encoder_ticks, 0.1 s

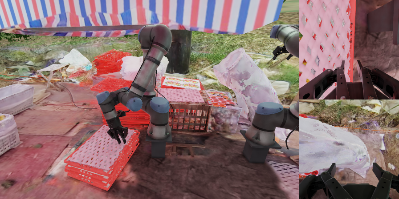R joints -110 -66 -105 -70 100 -18, 372 -537 618, 50 0 -87, 0 -100 0, 87. L joints 40 -86 -150 -46 104 139, -100 532 180, -6 -31 -95, -18 -93 31, 32. Camera -866 293 791, 92 8 -39, 9 -100 0
797,1295,849,1251,3186,1846,87,2503,1075,337,1527,3229,3632,32

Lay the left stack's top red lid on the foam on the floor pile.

797,1295,849,1251,3186,1846,87,2502,1078,341,1522,3230,3633,32
